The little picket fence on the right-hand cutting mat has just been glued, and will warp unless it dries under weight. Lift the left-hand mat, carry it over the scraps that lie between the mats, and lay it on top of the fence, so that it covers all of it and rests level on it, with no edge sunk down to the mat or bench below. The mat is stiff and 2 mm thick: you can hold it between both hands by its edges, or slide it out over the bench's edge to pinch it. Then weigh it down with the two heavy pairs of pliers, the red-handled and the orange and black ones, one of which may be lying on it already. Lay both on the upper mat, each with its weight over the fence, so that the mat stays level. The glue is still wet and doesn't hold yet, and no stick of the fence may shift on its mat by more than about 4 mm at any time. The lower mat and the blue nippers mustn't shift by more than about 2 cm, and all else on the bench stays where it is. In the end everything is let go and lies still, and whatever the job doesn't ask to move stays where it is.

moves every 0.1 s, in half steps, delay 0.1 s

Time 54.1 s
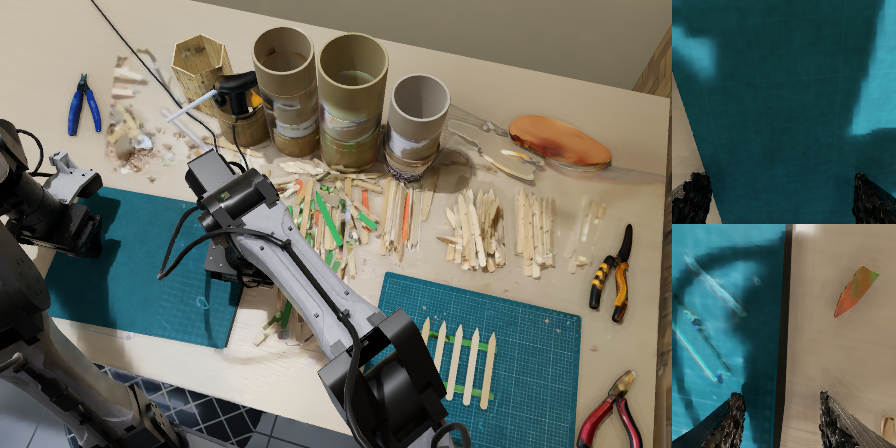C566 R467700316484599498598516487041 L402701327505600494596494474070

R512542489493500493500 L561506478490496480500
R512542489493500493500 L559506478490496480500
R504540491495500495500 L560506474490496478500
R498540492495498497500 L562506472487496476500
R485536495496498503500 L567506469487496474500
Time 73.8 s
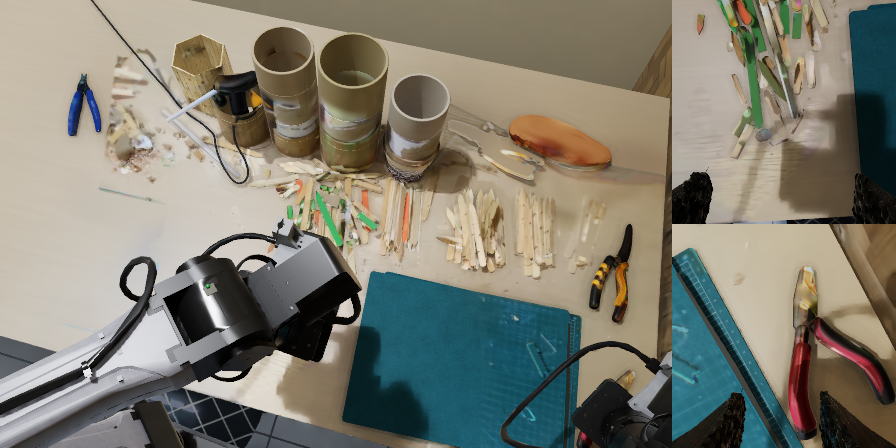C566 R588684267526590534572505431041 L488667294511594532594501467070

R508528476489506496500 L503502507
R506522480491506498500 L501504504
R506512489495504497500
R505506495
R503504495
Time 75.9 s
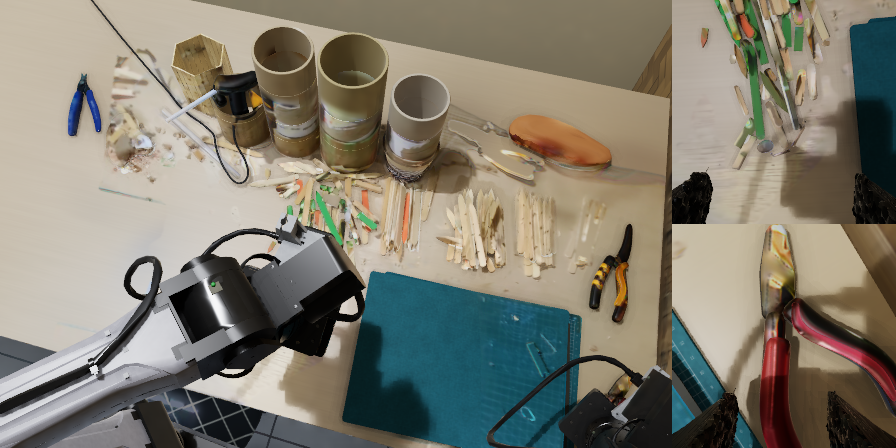C566 R590697264530591528568500426048 L488668296510593534594502467070

R498508502
R498506502
R498504500
R498504500
R496506499
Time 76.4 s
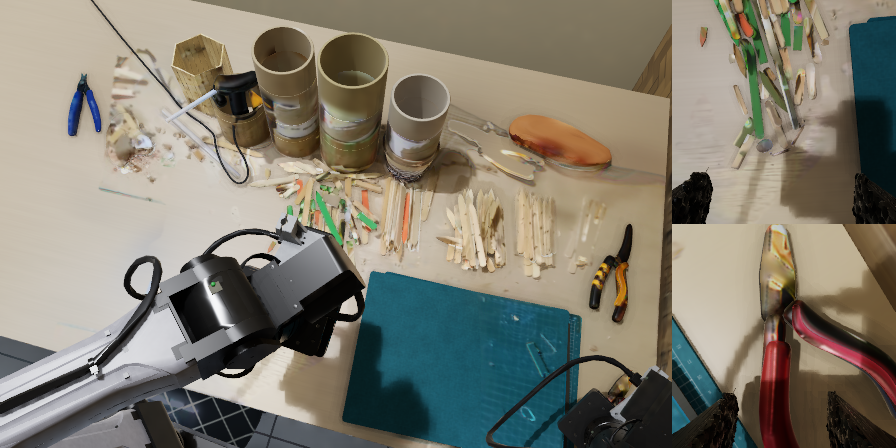C566 R590698264531591529568501426048 L488668295510593534594502467070

R496506499
R498504498
hold
hold
hold
R498500502500498500460
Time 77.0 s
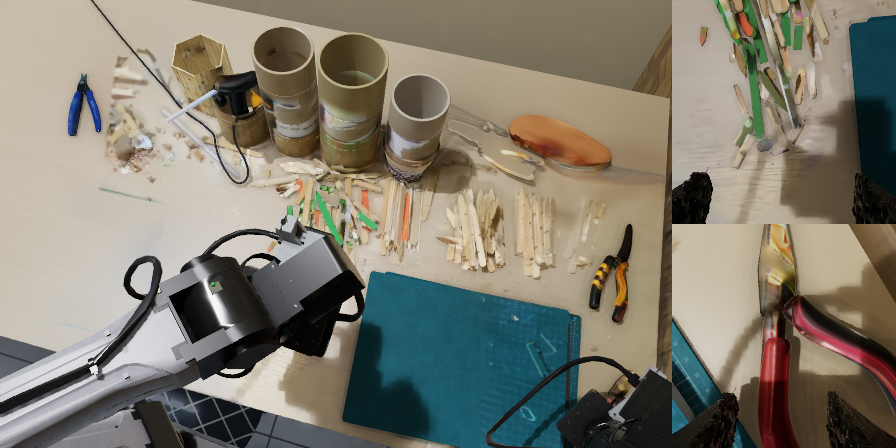C566 R590699264530591528568500426048 L488668295510594534594502467070

R498500502500498500460
R500500502500498500472
R500498500500500500479
R500500500500500500479
R500500500500500500479
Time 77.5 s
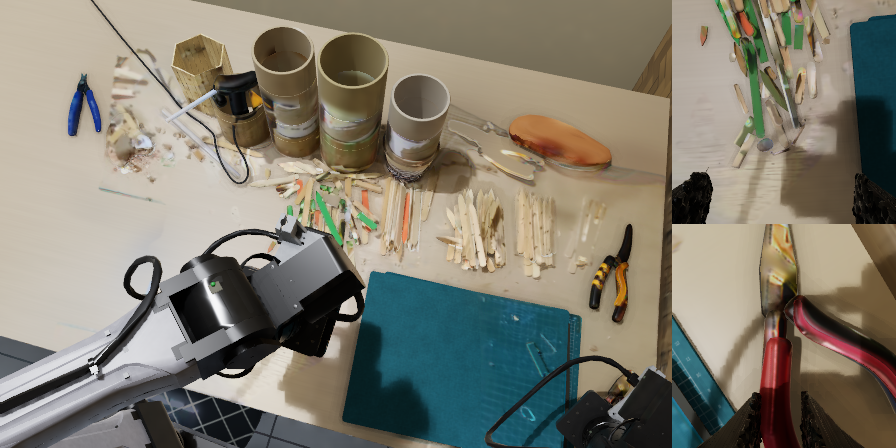C566 R589699264530591528568500427022 L488668295510594534594502467070

R500488500
R500478500
R500458500
R500438500
R502426502
R508418509505500495490
R508436509505500495490
R505454505
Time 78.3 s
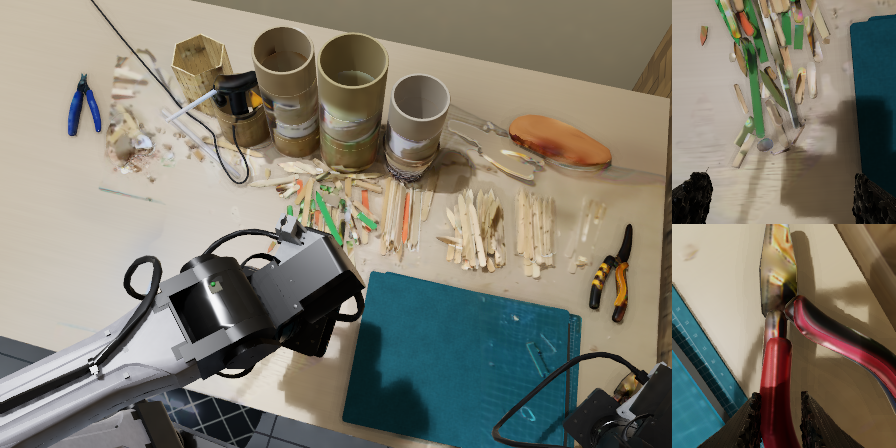C566 R589692264529592527568500427022 L488668295510594534594502467070

R505468503
R507468507505500495490
R510466510507500495490
R511464512509500494490
R511468512509500494490
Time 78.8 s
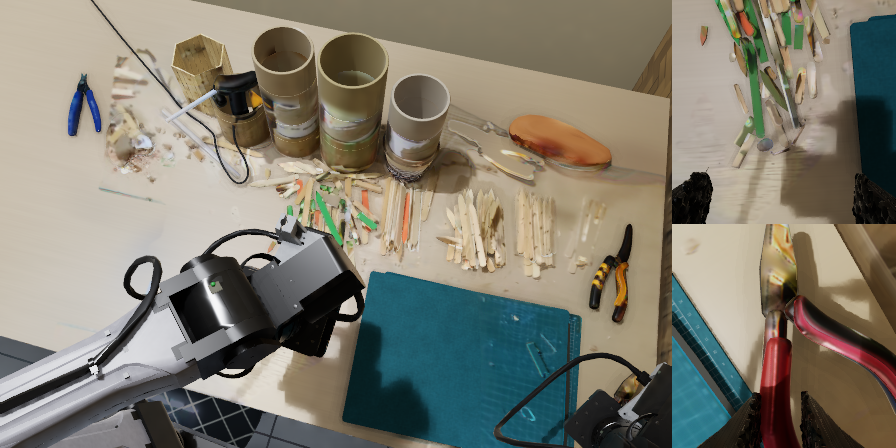C566 R588691263528593525568500427022 L488668295510594534594502467070

R508478509505500495490
R505492503
hold
hold
hold
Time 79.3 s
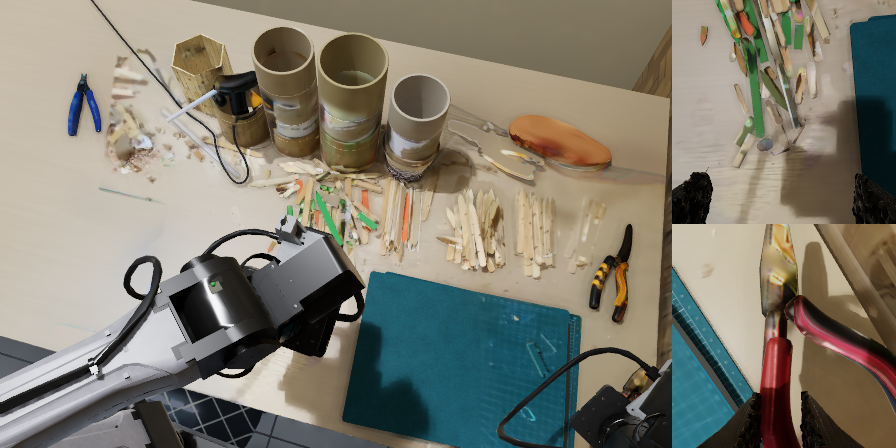C566 R589687264530591528568501427022 L488668295510594534594502467070

hold
R473492507500496500490
R446484515500494500490
R438480516500494500490
R431480513502498502490
R431484509500502502490
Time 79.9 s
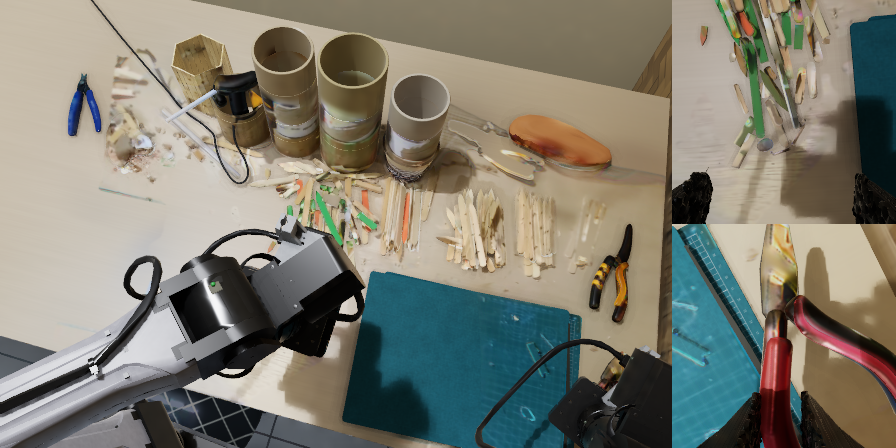C566 R581685268528591530574500432022 L488668295510594534594502467070

R420488509498502502490
R442490503
R445494502500508500490
R442498503500508500490
R426500508500502500490
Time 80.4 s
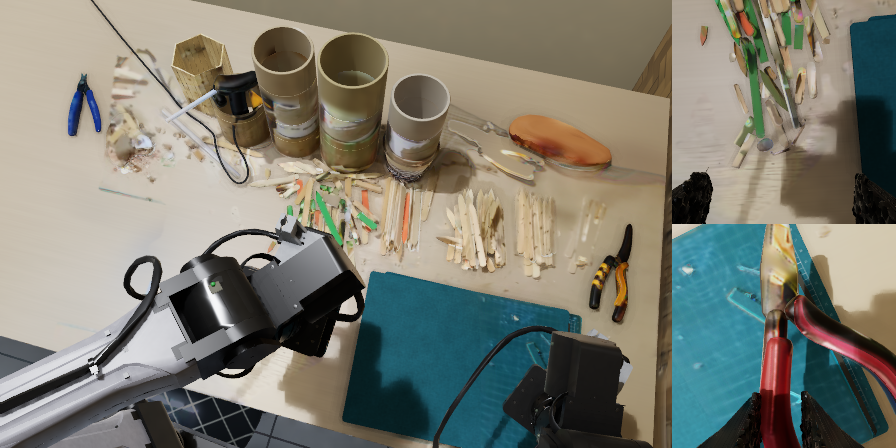C566 R567682271525591532578501437022 L488668295510594534594502467070

R446500504498506500490
R450508506498508498490
R446514504495508497490
R430516507495504497490
R450512506498506498490
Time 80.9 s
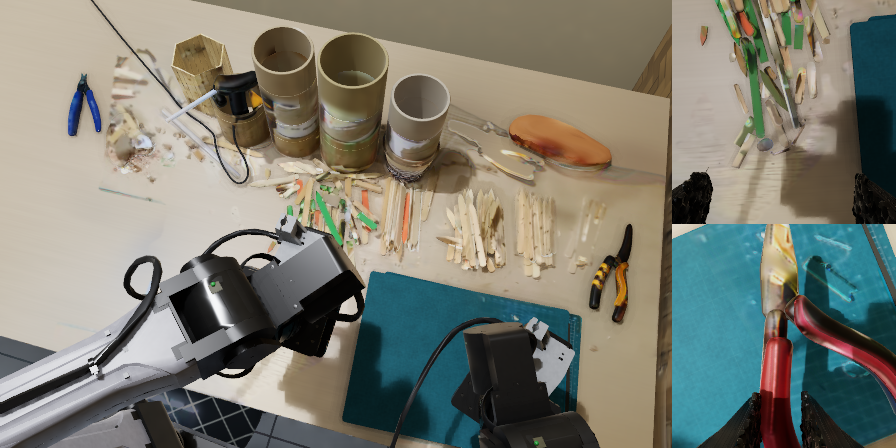C566 R551682274522591534582501443022 L488668295510594534594502467070

R470524504500512498490
R484536501499514496490
R484546501499512496490
R492548500501510496490
R503548495501508496490
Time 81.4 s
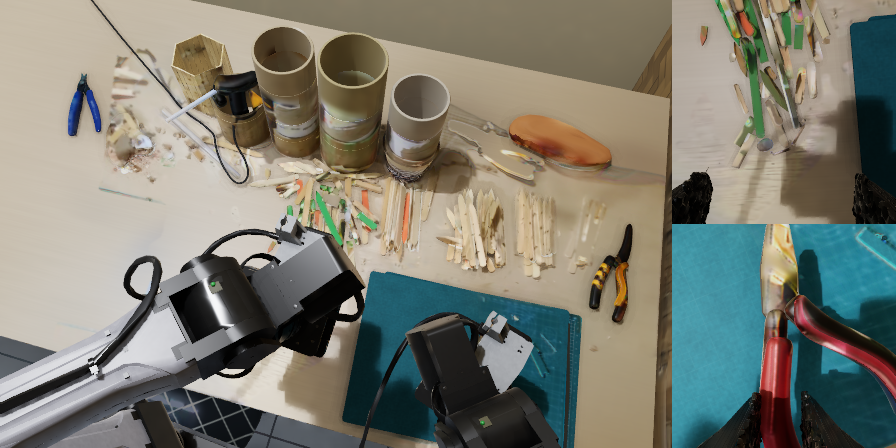C566 R543685277521592534582502443022 L488668295510594534594502467070

R510542490499508494490
R512542488497506493490
R512540488497506493490
R511542484495504493490
R511540482495504493490
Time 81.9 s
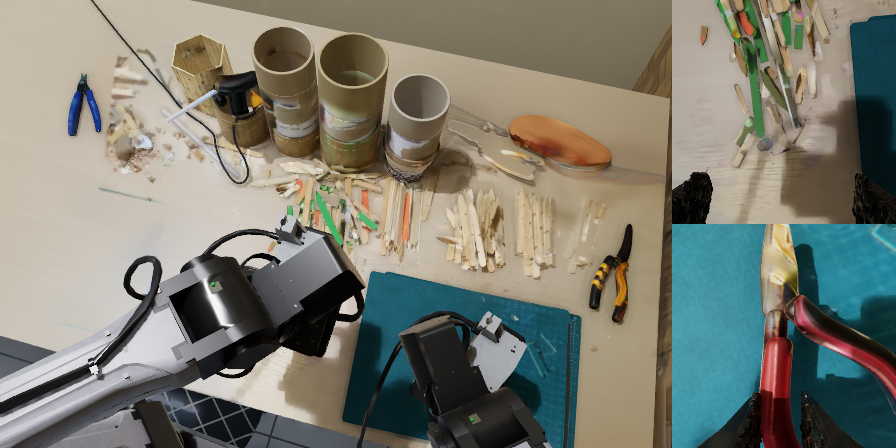C566 R542689278522591535581504441022 L488668295510594534594502467070

R511538482495504493490
R511538482495504493490
R513536481495504493490
R513536481495504493490
R512534479495504493490
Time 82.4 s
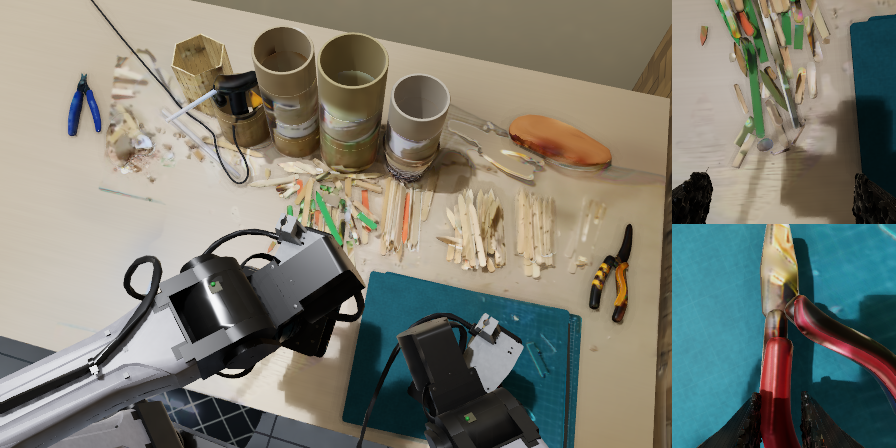C566 R542691278522591535581504441022 L488668295510594534594502467070

R512534479495504493490
R514532479493504493490
R514532479493504493490
R514530479493504493490
R514530479493504493490
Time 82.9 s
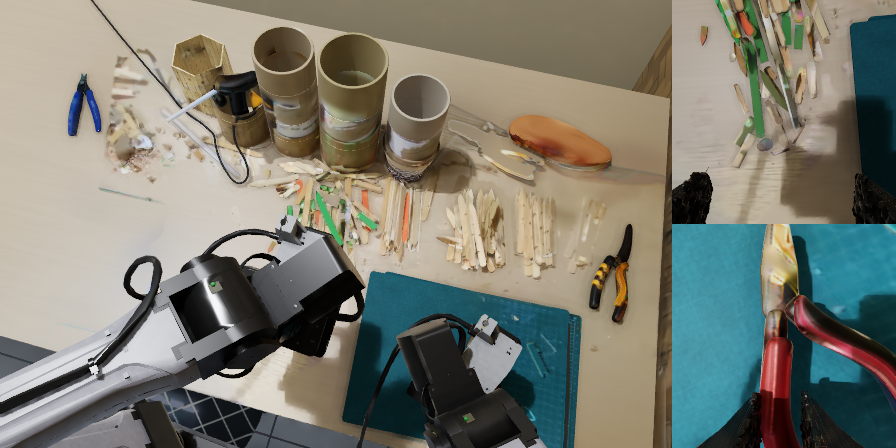C566 R542692278521591536581504441022 L488668295510594534594502467070

R514530477493504493490
R514530477493504493490
R512524479495504493490
R508512490
R504502497
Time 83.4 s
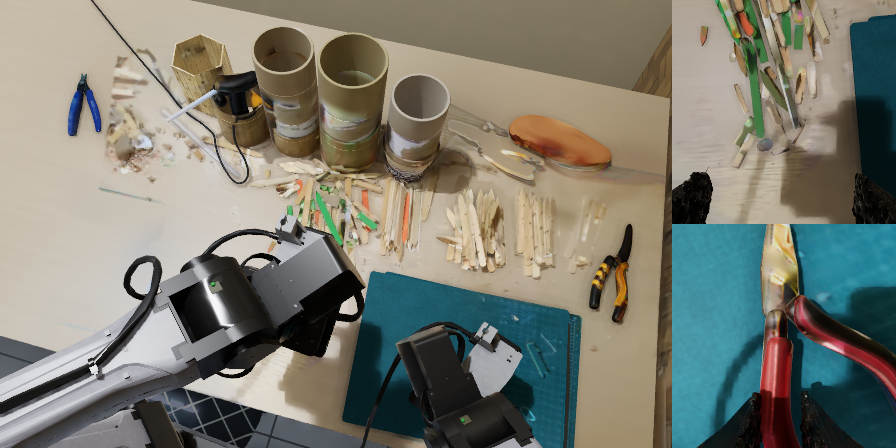C566 R543695276524591533580500440022 L488668295510594534594502467070

hold
hold
R500502498498500500514
R500504498498498500510
R500502498498498500509
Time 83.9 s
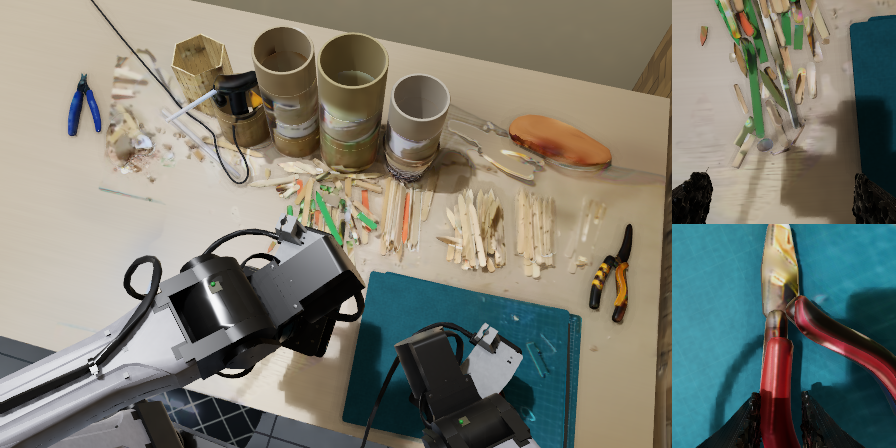C566 R544695276525591533579500439028 L488668295510594534594502467070

R499502496
R504468497
R508434500
R530422519494496503500
R549424533495492505500
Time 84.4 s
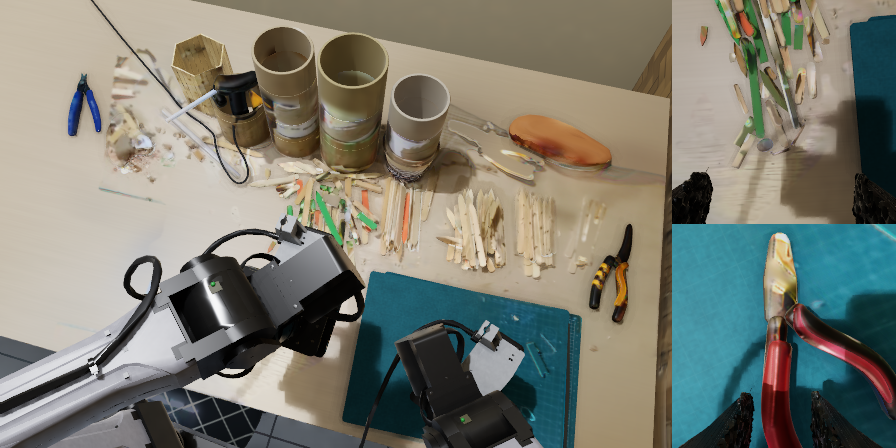C566 R544692277526590534579500439032 L488668295510594534594502467070

R565444532489488504500
R537468513487484505500
R532482520485478509500
R537492532486476511500
R555494544486478511500
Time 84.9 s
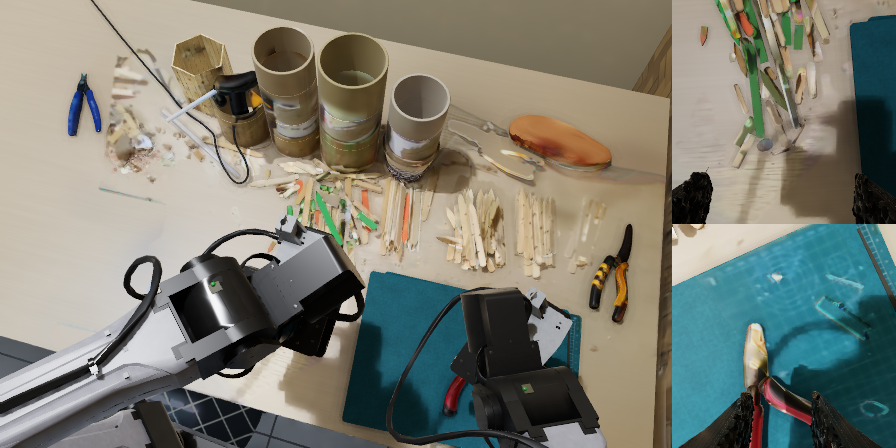C566 R557683283527591532579498439032 L488668295510594534594502467070

R534492540492478512500
R532488547494476513500
R537486554496476513500
R553486565496478513500
R539488552500480512500
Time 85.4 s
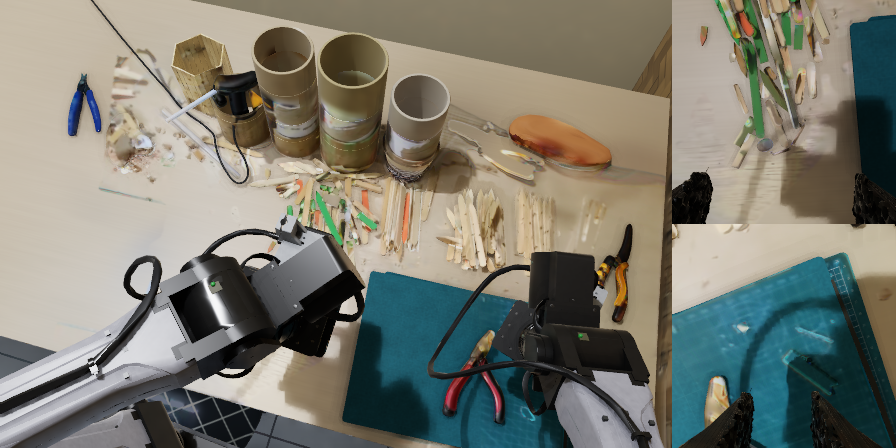C566 R569684290523594525582495443032 L488668295510594534594502467070

R536488550500478512500
R541488553498478513500
R557486564498478513500
R540490547498482513500
R536492540497480515500
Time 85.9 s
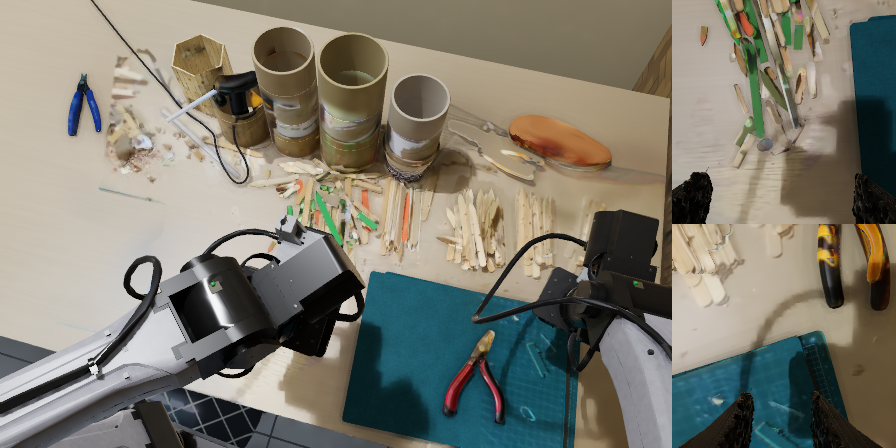C566 R582684300521595523585494448032 L488668295510594534594502467070

R538494539495480515500
R557494550493480516500
R542496537495484515500
R537498534495482515500
R535498532493480516500
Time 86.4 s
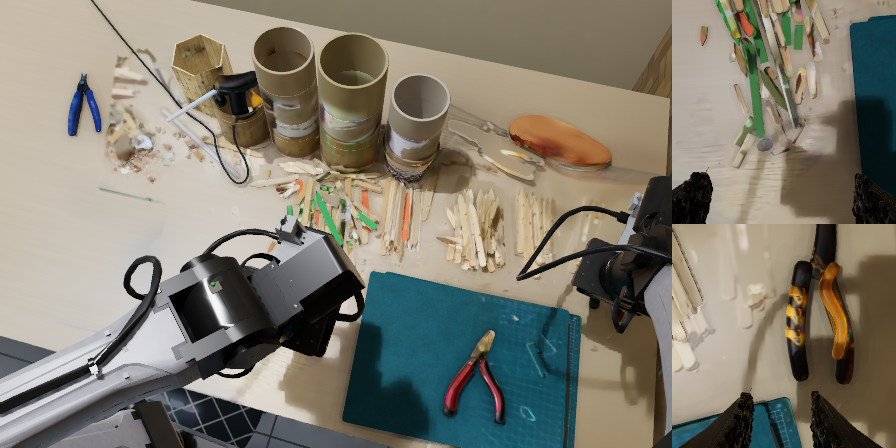C566 R594684309518596521588494453032 L488668295510594534594502467070

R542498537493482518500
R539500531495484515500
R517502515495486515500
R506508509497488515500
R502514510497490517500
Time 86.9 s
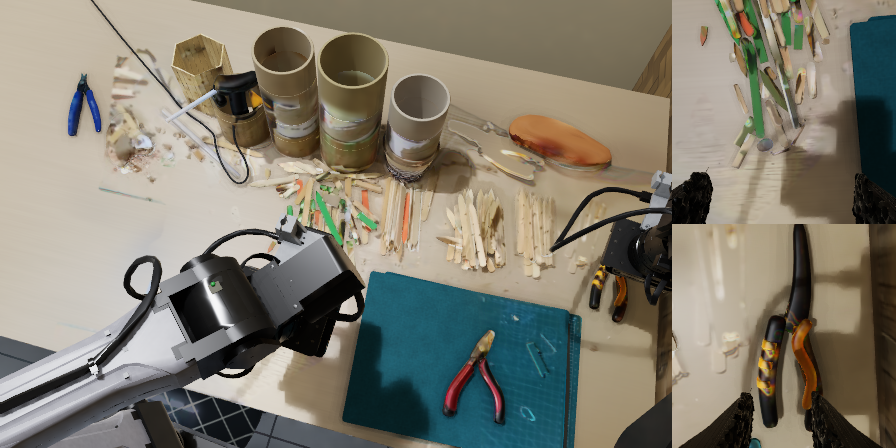C566 R603684315516597519591493459032 L488668295510594534594502467070

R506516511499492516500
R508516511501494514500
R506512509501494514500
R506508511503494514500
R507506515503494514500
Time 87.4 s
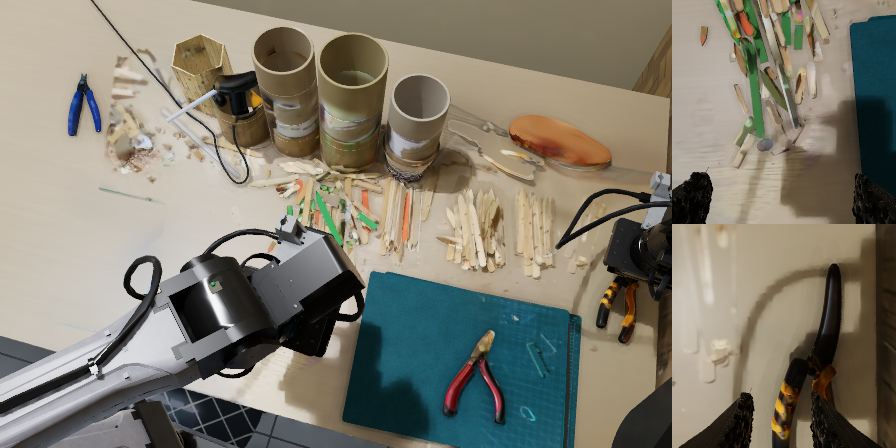C566 R605687316514598516592494461032 L488668295510594534594502467070

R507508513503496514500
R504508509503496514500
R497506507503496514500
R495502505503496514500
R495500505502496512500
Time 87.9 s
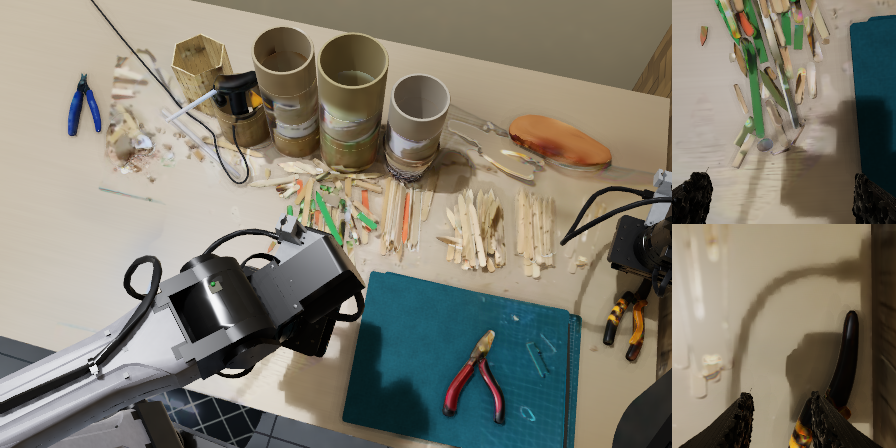C566 R607688318514598516592494461032 L488668295510594534594502467070

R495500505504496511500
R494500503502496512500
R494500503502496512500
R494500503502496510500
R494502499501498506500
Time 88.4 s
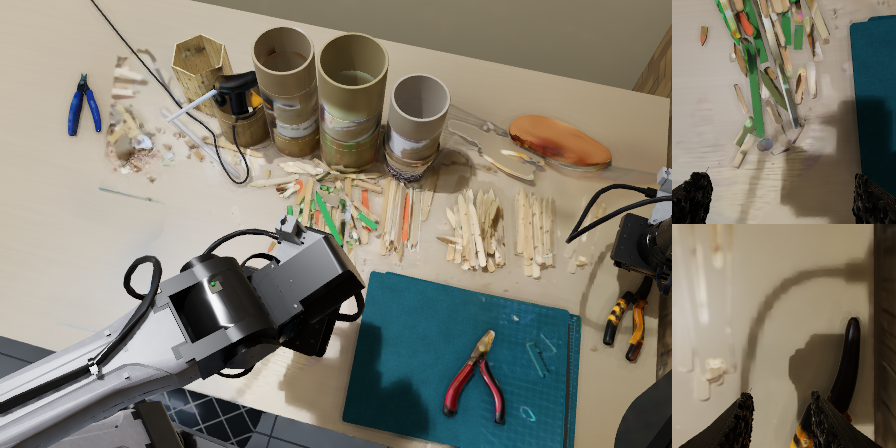C566 R607688319510598518592497462032 L488668295510594534594502467070

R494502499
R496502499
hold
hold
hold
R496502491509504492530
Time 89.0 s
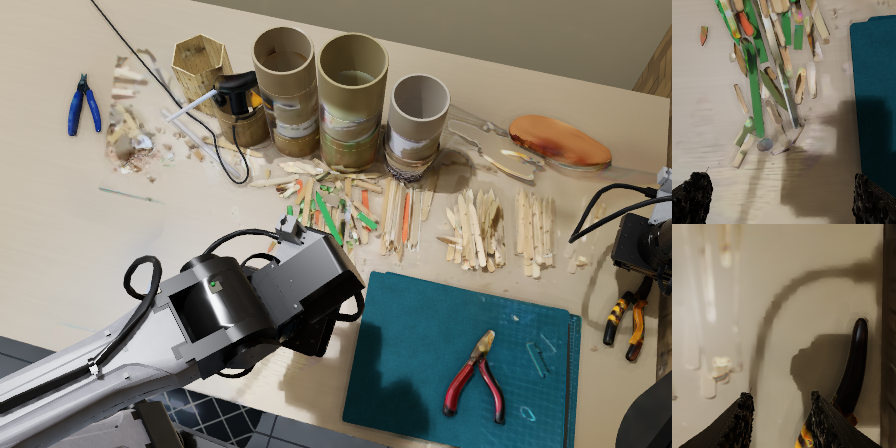C566 R607688319508598519593500462032 L488668295510594534594502467070

R495504485517508484530
R497498472528512476515
R513466483542518465500
R528444499553520459500
R537450503549520460500
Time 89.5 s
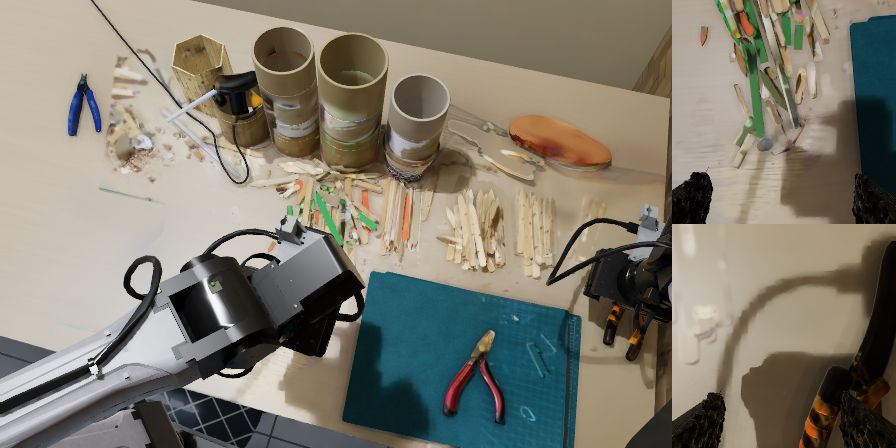C566 R602695309511597522591498460061 L488668295510594534594502467070

R541454510544518463500
R540456515540516466500
R539454513537516468500
R536450509533516471500
R538450507532516474500
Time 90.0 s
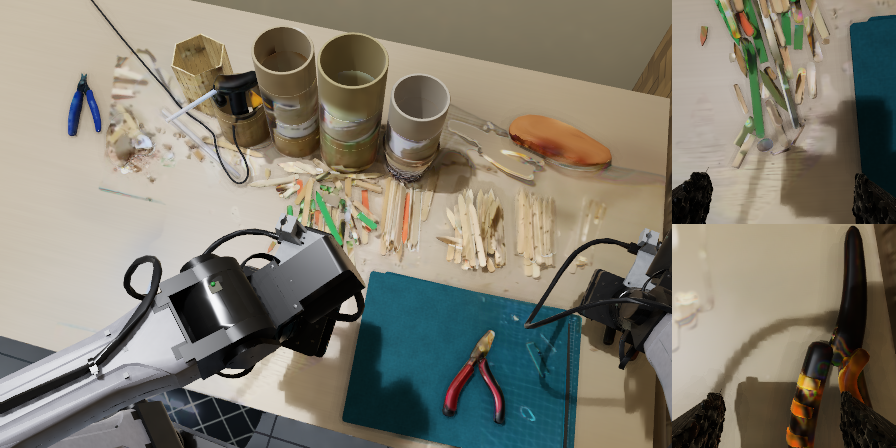C566 R603696305525590536589494454061 L488668295510594534594502467070

R536450509528514476500
R536452505528514476500
R533454504528514476500
R531454504524514479500
R530452508521512482500
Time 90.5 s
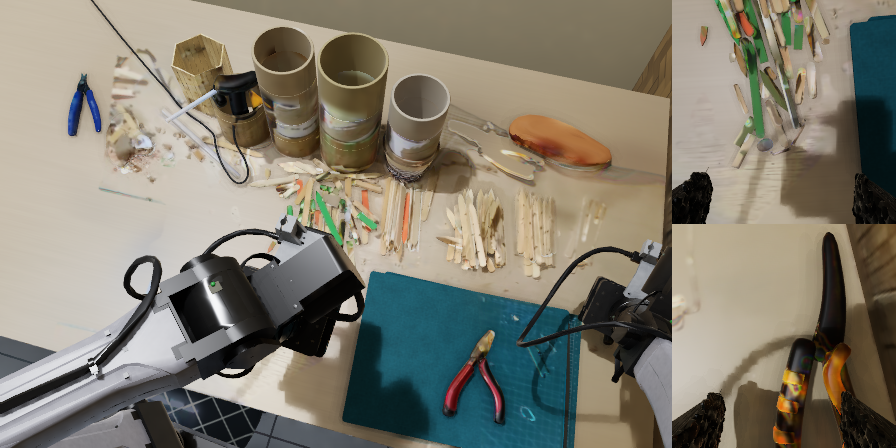C566 R604696304531586541587492452061 L488668295510594534594502467070

R531450514521512484500
R529454511520510486500
R526456509518510486500
R524458506516510487500
R520462508514508489500
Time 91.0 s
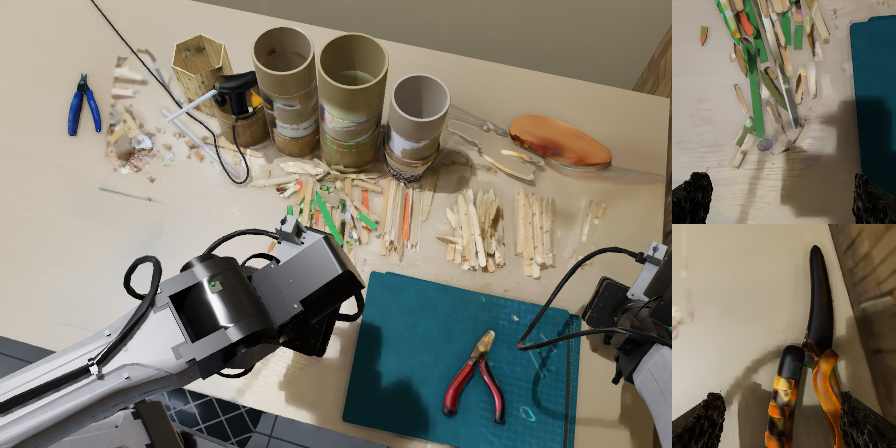C566 R606694304535583544586491450061 L488668295510594534594502467070

R513474506509506492500
R507490503504504497500
hold
hold
R500504498
